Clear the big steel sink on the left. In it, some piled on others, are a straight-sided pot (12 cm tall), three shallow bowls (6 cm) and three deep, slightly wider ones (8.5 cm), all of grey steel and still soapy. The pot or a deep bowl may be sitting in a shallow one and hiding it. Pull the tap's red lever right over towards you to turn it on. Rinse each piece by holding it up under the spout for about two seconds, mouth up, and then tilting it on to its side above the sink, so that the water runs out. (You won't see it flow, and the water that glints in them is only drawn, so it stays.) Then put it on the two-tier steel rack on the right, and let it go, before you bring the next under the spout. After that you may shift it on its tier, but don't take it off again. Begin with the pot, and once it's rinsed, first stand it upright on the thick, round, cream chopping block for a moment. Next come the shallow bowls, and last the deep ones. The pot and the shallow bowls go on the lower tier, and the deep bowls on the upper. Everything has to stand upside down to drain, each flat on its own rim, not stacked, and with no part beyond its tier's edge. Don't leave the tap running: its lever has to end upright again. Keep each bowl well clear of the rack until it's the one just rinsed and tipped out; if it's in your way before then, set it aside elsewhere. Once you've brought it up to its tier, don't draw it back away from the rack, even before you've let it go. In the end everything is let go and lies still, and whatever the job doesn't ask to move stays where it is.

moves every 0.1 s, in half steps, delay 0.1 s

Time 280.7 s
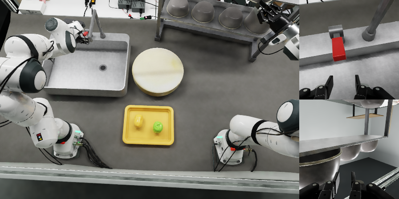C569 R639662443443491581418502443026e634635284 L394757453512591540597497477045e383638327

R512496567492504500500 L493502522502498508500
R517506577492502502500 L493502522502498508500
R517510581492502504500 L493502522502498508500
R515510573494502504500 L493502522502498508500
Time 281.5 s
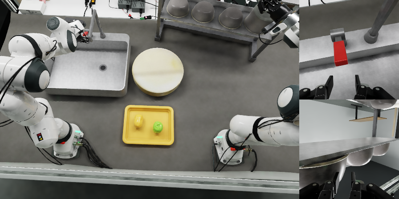C569 R643662458444493582417502444026e638635297 L393757455509591541597500477045e386639328

R500492526
R502494526
R502494526
R502494526496504504500
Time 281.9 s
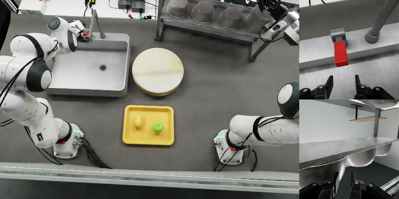C569 R643662461444493582417502444026e639635300 L393757456508591541597501477045e387639329

R499496522496504504500
R497496516496504504500
R497496512496504504500
R497494510496504504500
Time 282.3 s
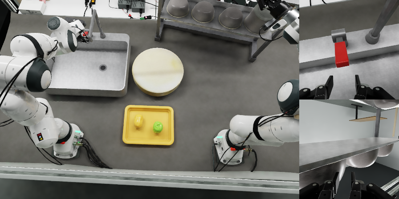C569 R644662463444493582418503444026e639635301 L393757456508591541598501478045e387639329

R497494508496504504500
R497494508496504504500
R497494508496504504500
R497494508496504504500
R497494508496504504500
R496494506
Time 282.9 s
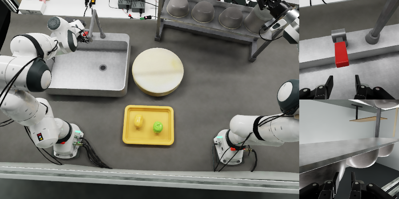C569 R644662463444494583417502444026e639635302 L393757456508591541598501478045e387639329

R498494504
R504494504
R508496502
R508496502
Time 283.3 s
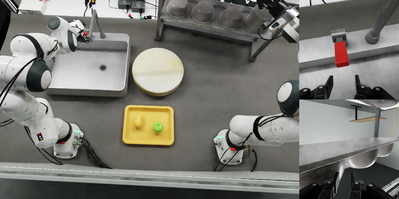C569 R642662464444494582417501444026e639635302 L393757456509591541598501478045e387639329

R510496501
R510496501
R502496474 L500498498500500500460
R495496446 L500498498500500500460
R489496425 L500500498500500500460
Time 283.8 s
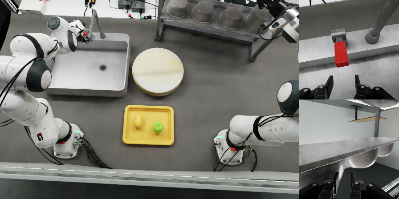C569 R642662464444494583417500444026e639635301 L393757456509591541598501478037e387639329

R480496405 L500500498500502500472
R478498397 L501498510500502500487
R477498395 L501498520
R483500415 L500496530
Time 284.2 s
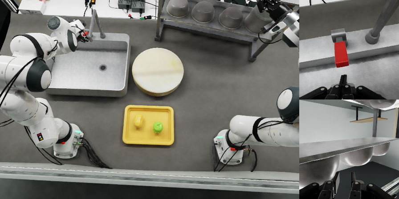C569 R641661456445495583417501445026e637635294 L393757456509591541598500478001e387639329

R488502437 L498498538
R493504456 L496494536
R496506468 L496490534
R498506474 L498484530
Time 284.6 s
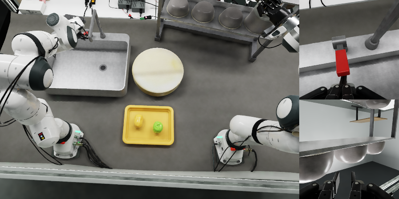C569 R639661450445495584416500445026e635635287 L394755460510591540598499478001e388640330

R498504474 L498478528
R498502474 L496472532
R498500474 L494470536
R499498476 L492470539502500506500
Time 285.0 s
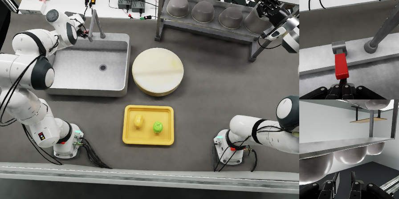C569 R639662450445495584416500445026e635635287 L394752462511591540597498478001e389641331

R499496478 L492472541502500506500
R499496478 L490476541502500506500
R499496478 L491478543502500508500
R499496478 L491478543502498508500
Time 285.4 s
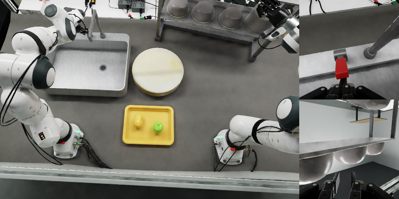C569 R639662450445495584416500445026e635635287 L395748466512591540597497477001e389641332

R499496478 L491478543502498506500
R499496478 L490486535502498506500
R499496480 L490490535502498506500
R499496484 L492494535
